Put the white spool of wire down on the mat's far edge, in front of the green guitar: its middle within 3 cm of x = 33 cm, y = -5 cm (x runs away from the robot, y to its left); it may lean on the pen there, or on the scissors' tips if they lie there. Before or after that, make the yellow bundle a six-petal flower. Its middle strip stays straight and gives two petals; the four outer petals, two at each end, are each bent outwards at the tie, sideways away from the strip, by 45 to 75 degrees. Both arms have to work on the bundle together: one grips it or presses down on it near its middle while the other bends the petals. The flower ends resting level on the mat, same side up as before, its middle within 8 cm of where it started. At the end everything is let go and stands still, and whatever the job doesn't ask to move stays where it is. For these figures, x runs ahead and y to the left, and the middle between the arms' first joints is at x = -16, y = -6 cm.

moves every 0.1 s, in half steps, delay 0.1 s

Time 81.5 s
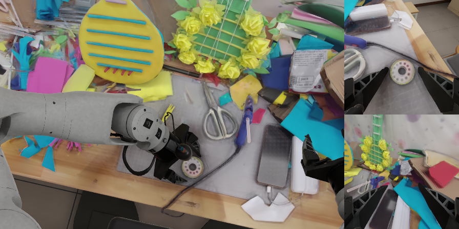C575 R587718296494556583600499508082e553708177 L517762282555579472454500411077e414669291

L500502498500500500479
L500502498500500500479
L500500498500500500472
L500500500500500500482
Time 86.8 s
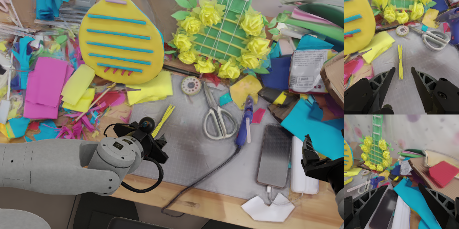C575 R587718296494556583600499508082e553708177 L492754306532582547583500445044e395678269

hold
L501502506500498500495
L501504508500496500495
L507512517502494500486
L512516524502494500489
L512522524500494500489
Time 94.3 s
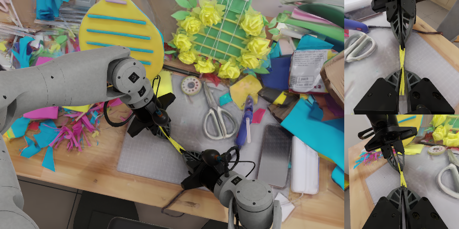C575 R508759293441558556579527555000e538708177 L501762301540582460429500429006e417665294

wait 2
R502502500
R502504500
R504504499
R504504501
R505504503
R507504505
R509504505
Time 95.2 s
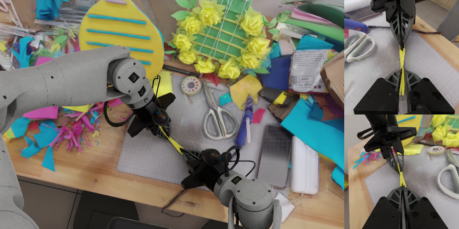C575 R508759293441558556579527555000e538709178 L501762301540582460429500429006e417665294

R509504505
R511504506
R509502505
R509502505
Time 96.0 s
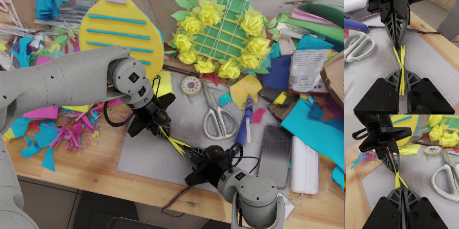C575 R510759295442559556579527554000e540709179 L501762301540582460429500429006e417665294

R497496494528486471500
R488500486533480466500
R485500484535478464500
R485500484529480469500
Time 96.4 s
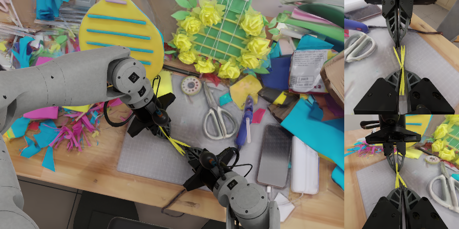C575 R510758295449559562576498565000e543707175 L501762301540582460429500429006e417665294

R483500484524482474500
R491504491514490486500
R495508495
R498508498
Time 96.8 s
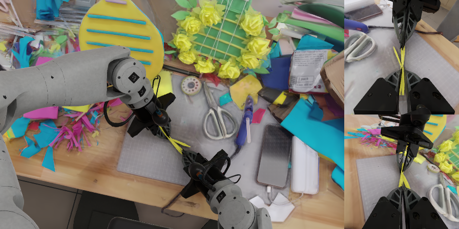C575 R508759293452557566568477570000e546705171 L501762301540582460429500429006e417665294

R497504496
R495504495
R495502493
R492502491
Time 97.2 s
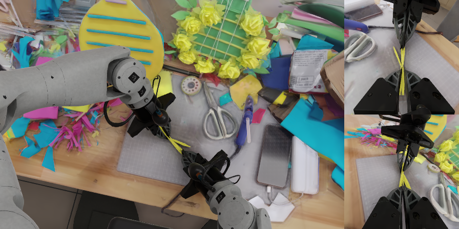C575 R508759293452557567568477569000e546705171 L501762301540582460429500429006e417665294

R492504491
R492504491
R492502491
R491500491
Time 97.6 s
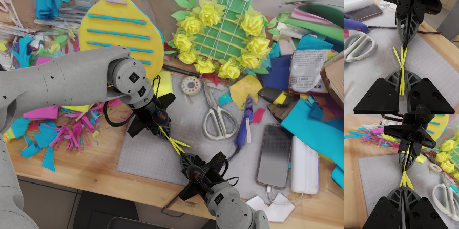C575 R507759292452557566568477570000e546704170 L501762301540582460429500429006e417665294

R491500491
R491492495
R493484497
R504486501490500512507
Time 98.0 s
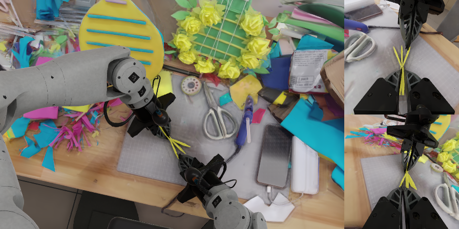C575 R506759290452557566568477570000e546704170 L501762301540582460429500429006e417665294

R513494506479500522507
R523496517481500519508
R521500515482500517506
R513502508489500510500
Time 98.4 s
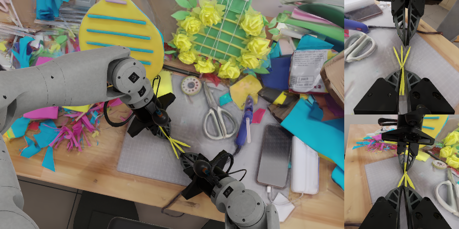C575 R508758291443559558569496572006e547706173 L501762301540582460429500429006e417665294

R509502505
hold
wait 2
R500504500
R500508500
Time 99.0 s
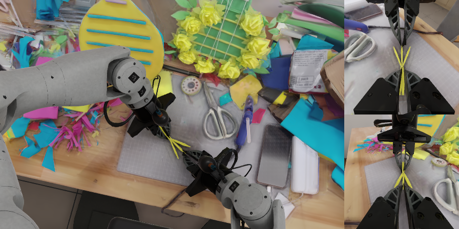C575 R509758292442559556569500572007e547708176 L501762301540582460429500429006e417665294

R500512500
R500514500
R496508503500500500513
R493504507500500500513
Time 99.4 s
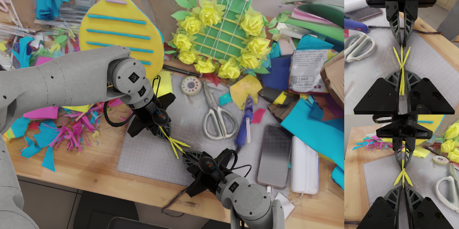C575 R509761292442559556569500572010e547708176 L501762301540582460429500429006e417665294

R489500510500500502522
R489500508500500502516
R489500508500500500520
R489500508500500500513
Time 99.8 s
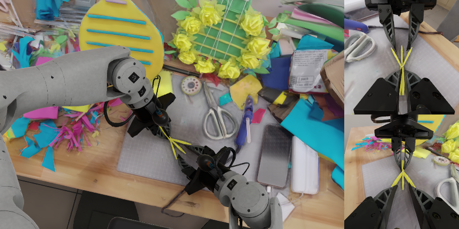C575 R508761293442559556569500572036e547708178 L501762301540582460429500429006e417665294

R487498510500500500516
R487498510500500500510
R487498510502500502513
R489500508500500500509
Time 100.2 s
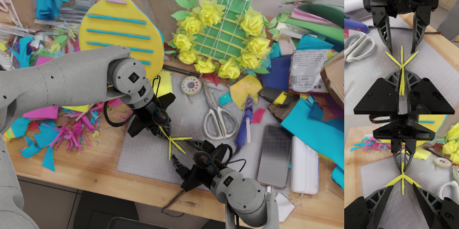C575 R506761295442559556570500572056e546709179 L501762301540582460429500429006e417665294

R489500508500500500510
R489498508500500502506
R492498503
R494498501
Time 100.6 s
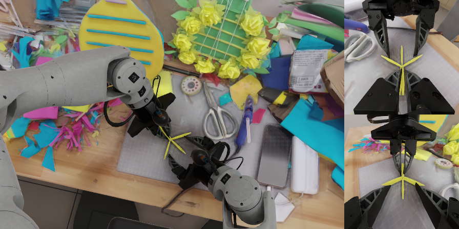C575 R505761296442559556570500572067e545710180 L501762301540582460429500429006e417665294

R496498501
R496498501
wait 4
R498500502502496500492 L500500498500500500490
R498502502502494500492
R499506504500496498484
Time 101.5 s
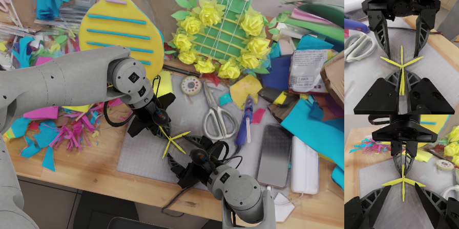C575 R504761297441558556569500573062e545710181 L501762301540582460429500429006e417665294

R495506505500498498484
R493506505500500500484
R493506505500500500484
R495506507500500500484
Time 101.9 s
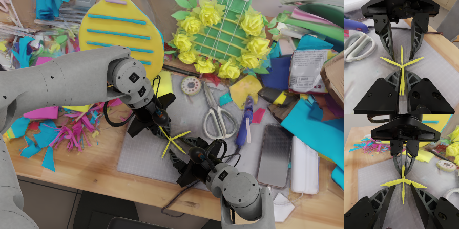C575 R503761297441559555568500573043e545711182 L501762301540582460429500429006e417665294

R495504507500500500484
R496502503500500500484
R498500500500500500484
R500502500500500500487 L498502500500500500514
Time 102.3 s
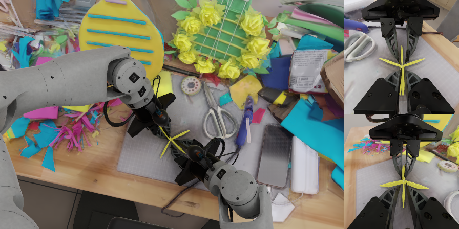C575 R502762298441559555568500573016e545711183 L501762301540582460429500429006e417665294

R500502500500500500490 L498502500500500500514
R500502500500498500493 L500500498500500500510
hold
hold
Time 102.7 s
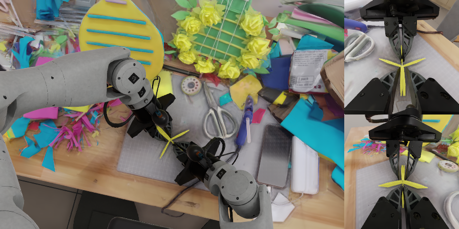C575 R502762298441559555568500573001e545711183 L501763301540582460429500429018e417665294

hold
L495492505
L491486509
L483476521
L476470528
